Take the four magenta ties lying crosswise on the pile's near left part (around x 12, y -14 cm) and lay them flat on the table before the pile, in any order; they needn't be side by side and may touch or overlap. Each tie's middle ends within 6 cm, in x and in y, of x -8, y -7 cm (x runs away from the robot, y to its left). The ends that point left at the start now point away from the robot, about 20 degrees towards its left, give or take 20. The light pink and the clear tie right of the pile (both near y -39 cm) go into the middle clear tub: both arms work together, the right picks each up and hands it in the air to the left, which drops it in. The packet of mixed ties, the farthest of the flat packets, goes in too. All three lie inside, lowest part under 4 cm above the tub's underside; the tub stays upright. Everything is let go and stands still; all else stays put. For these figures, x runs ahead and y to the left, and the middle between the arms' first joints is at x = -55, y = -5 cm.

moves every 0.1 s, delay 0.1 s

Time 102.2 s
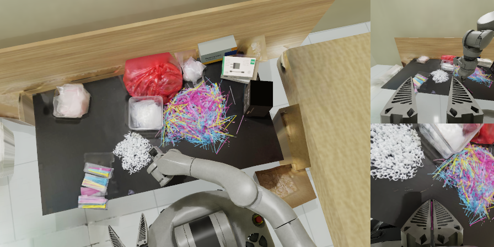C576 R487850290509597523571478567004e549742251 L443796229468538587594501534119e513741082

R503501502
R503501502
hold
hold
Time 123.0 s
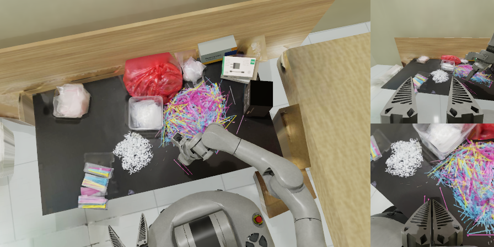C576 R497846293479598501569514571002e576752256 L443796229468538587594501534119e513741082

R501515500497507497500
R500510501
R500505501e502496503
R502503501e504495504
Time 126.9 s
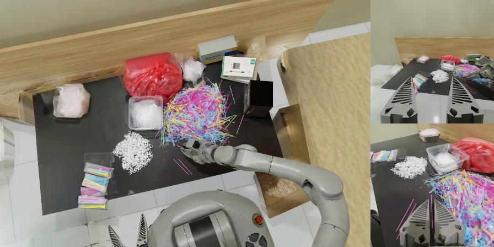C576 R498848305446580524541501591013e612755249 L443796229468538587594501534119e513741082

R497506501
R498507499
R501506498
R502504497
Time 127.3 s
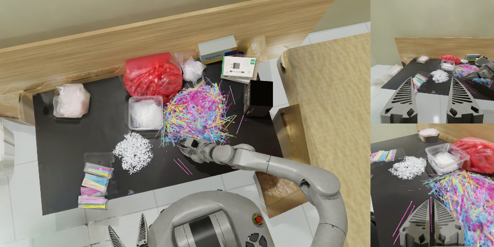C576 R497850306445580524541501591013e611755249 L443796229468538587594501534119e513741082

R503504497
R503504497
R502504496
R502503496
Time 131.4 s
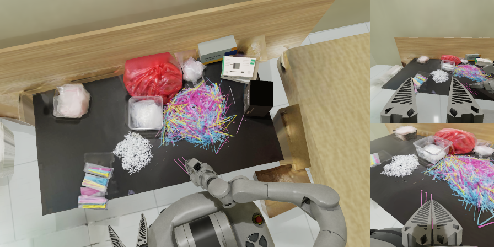C576 R503851288459581543574501568000e616767236 L443796229468538587594501534119e513741082

hold
hold
R500499500500500500514
R500499500500500500511
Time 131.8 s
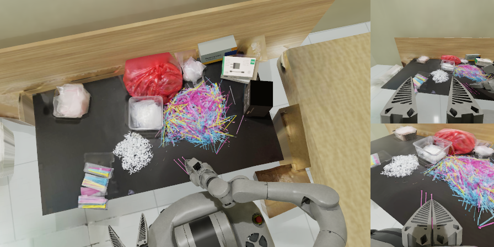C576 R503851288459580543574501568001e615767236 L443796229468538587594501534119e513741082

R500500500500500500509
hold
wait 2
R499489502500498500500
R499478504500497499500
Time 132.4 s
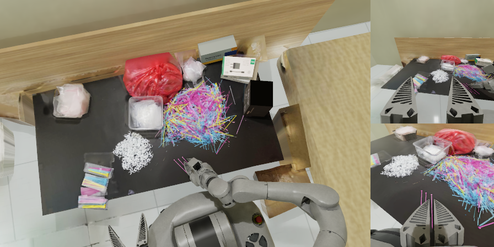C576 R503850288459581543573501568009e614766238 L443796229468538587594501534119e513741082

R494475522502489491500
R490478537504481484500
R485480547505478482500
R484484548505478482500
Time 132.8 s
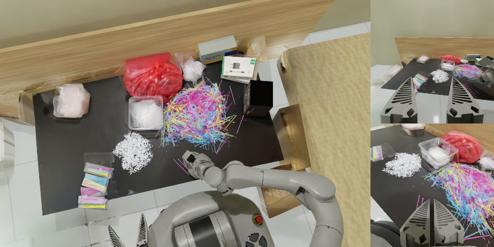C576 R500844299466587536555487582009e603758249 L443796229468538587594501534119e513741082

R484488549505477481500
R483489548505477481500
R483489545504480483500
R483489542504482485500
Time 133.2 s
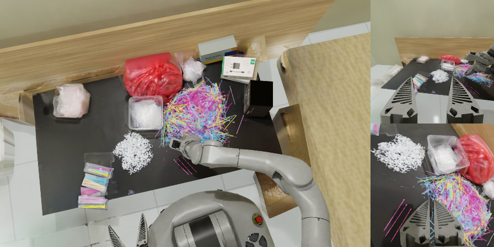C576 R497844316479593531521473594009e582745260 L443796229468538587594501534119e513741082

R484490534504486489500
R483490526504489493500
R489494513502494497500
R493495505
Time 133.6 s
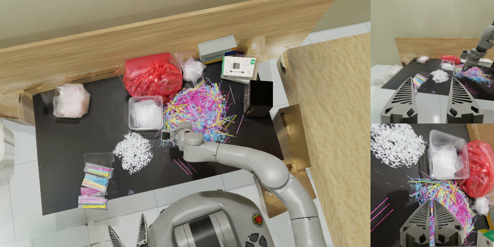C576 R492841325486594532503468595009e569736262 L443796229468538587594501534119e513741082

R498498502
hold
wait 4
R500504501
R500508503
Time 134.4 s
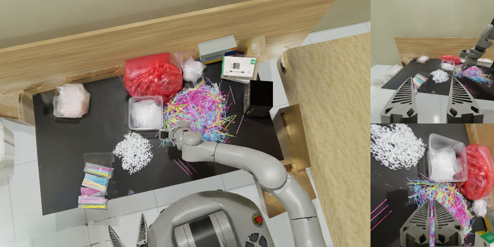C576 R492841327485593532503468595009e567736262 L443796229468538587594501534119e513741082

R499512502
R499515501
R499514500
R499512500
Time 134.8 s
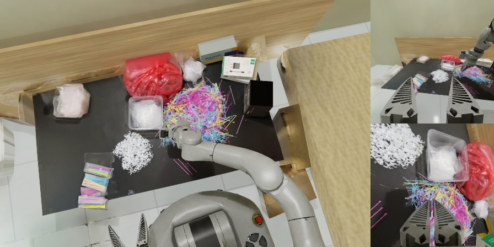C576 R491845328486593533503467595009e565738261 L443796229468538587594501534119e513741082

R499509500
R499507499
R500505498
R500503498
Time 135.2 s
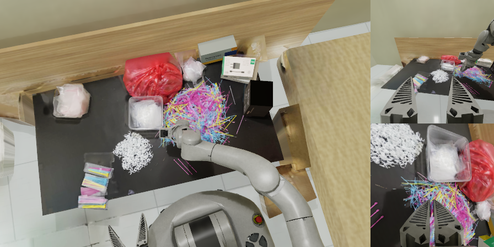C576 R491847329485593532503468595009e564739260 L443796229468538587594501534119e513741082

R501503498
R501503498
R501502498
hold
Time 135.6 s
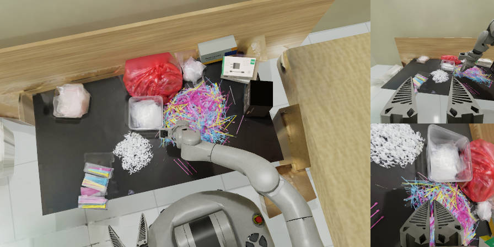C576 R491847329486594532503468595009e564739259 L443796229468538587594501534119e513741082

hold
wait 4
R500501500500500500495
R500501500500500500495
hold
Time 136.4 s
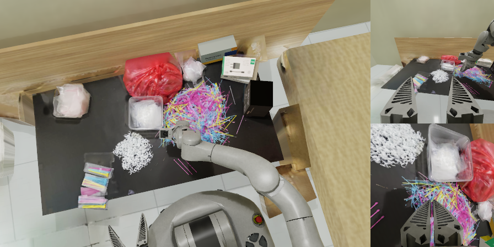C576 R491848328486594532502468595003e564739259 L443796229468538587594501534119e513741082

hold
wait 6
R500493500
R500487500
R503482492498506502500
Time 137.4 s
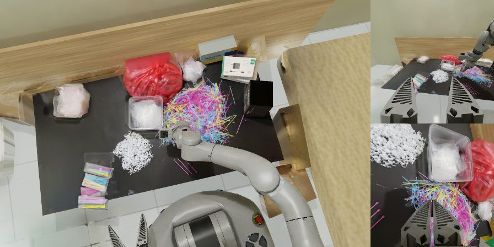C576 R491846328486594532502468595003e565739260 L443796229468538587594501534119e513741082

R505480484495512505500
R513491473492520507500
R518503464489525509500
R524514457486527508500
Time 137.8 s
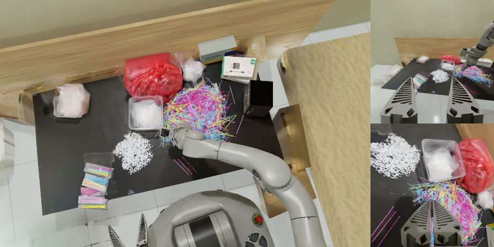C576 R492840319482594527530479593003e570742260 L443796229468538587594501534119e513741082

R525517456486527506500
R524521454485527505500
R522522452485527505500e530528486
R518523463488521504500e531516492
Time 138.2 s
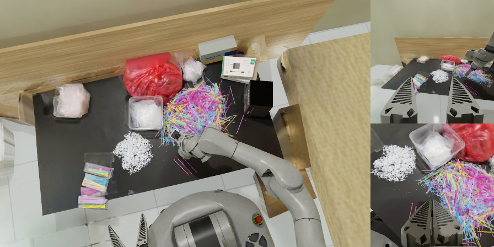C576 R499845301481597515564501576003e578754255 L443796229468538587594501534119e513741082

R512517482493516503500
R506512492497508502500
R502509496
R499503500e504494505
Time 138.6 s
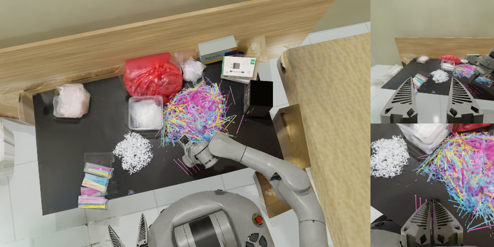C576 R503851296480597512574507566003e585758253 L443796229468538587594501534119e513741082

Re503492506
R500500500
R500500500500500500500
R499497500
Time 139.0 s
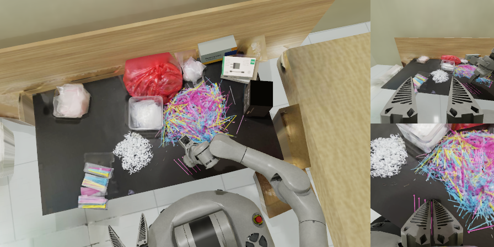C576 R503852296481597512575507566003e586759252 L443796229468538587594501534119e513741082

R498492501
R499492501
R498493502
R498496501
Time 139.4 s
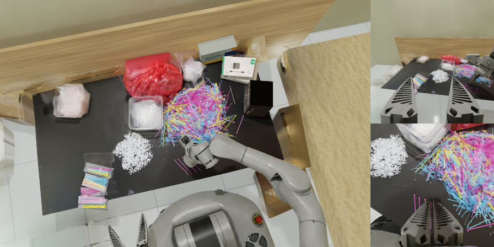C576 R503851296481597512575507565003e586759252 L443796229468538587594501534119e512742082

R498496501
R498496501
R498496501500500501511 L494505507495505504460
R498497500500500500511 L488511513490511509460
R503482502501502500507 L482512523486517514460e422553508
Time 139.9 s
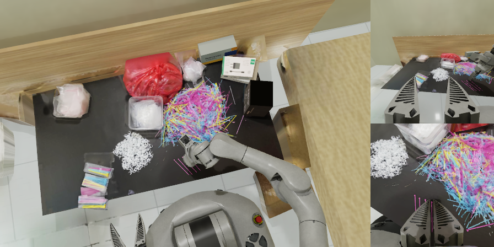C576 R503850296480597512575507566012e588757253 L441799230472544586596508527075e502748084

R507466504502504500500e519481513 L480513529483520516460e397555519
R524460516507513501500e549459521 L479512533482522517468
R541459531512523501500 L476511532483522518492
R552468543516530502500 L473513531482521518500
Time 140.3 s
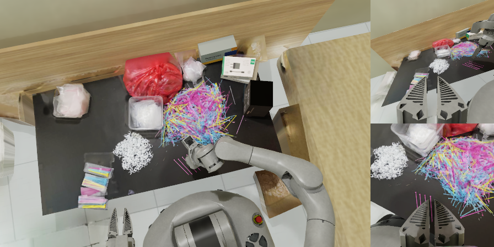C576 R512840296484597520584503554012e599746257 L433807240485561578595531494033e465761094

R551478547517531502500 L473514529482521519500
R551486543517531503500e525449506 L471513529482521519500
R548487542517531503500 L471515528482521519500
R546487541517531504500 L469514528482521519500
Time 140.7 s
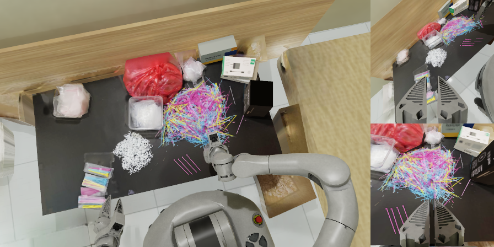C576 R535838310497590544599496513012e612728261 L425816250491577563578545457034e429753116

R547492537516531503500 L469514528482521519500
R546500533514526502500e486491507 L468512528482521519500
R545506532512522501500e490505503 L465508530483521519500
R539513527507514501500 L461502535485520520500
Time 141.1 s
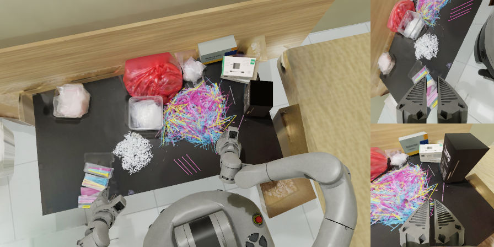C576 R554838324515580559597500475012e611723263 L419830256489591540550540423034e412737142

R535521518503507500500 L460499541486521520500e493495566
R528520512501504499500 L464501543485522520500e499502567
R521517508e498498501 L470503544485522519500
R511510503e494492504 L475506541485521517500
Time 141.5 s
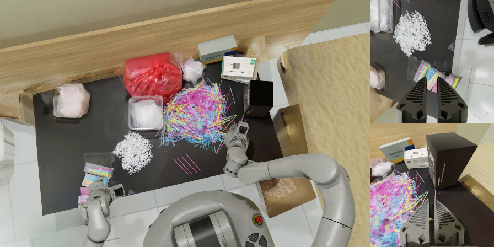C576 R565846328519579559595500469012e611726262 L405837265474594522514526405034e410734167

R501499506 L480513535484521516500
R498497505 L477505537487519516500
R502499502e493490505 L479504536488518514500
R502500501e491487506 L487505526490514510500
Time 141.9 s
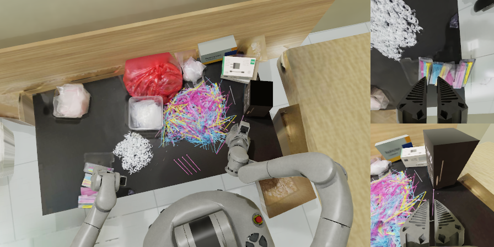C576 R566847329519579558595500468012e609724263 L398846274459591509484503401034e416732189

R497495505 L492506518492510508500
L496503510496505505500e511493520
R502500500 L500499506e504492510
L500494507
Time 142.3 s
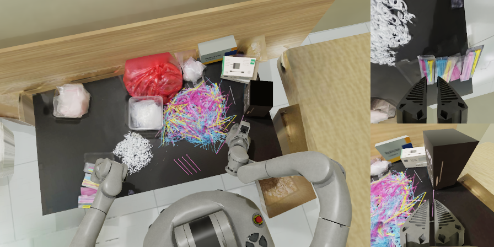C576 R564846330519578560595501469012e607722264 L395848277453588506475493403034e421731199

R502501499 L501497503
L501500501
hold
hold
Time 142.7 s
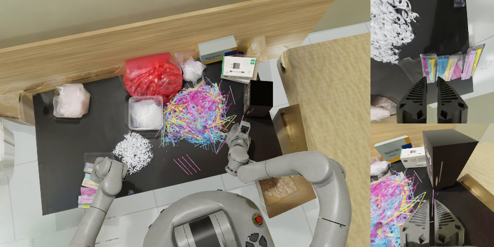C576 R565846330519578560595501469012e607722264 L395848278453588507476494403034e421730200

hold
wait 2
L499502500
L497504501
L497506500
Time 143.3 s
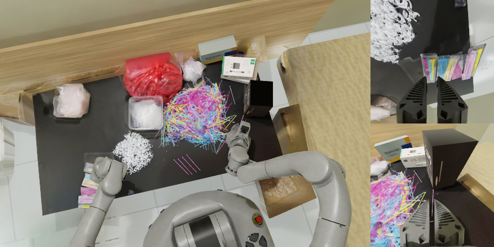C576 R565846330519578560595501469012e607722264 L395848279453588507476495403034e421730200

L498508499500501499500e501494504
L499507498e501491505
L496498502
L499498502
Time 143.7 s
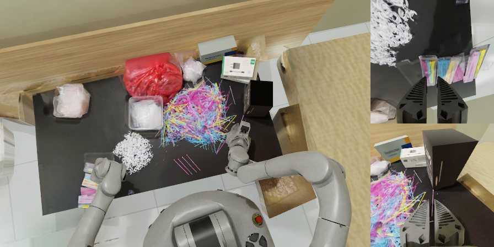C576 R565846330519578560595501469012e607722264 L395850279454588508475495403034e422729201

L501502499
L502502498
L502503498e503491507
L502503498e503490508
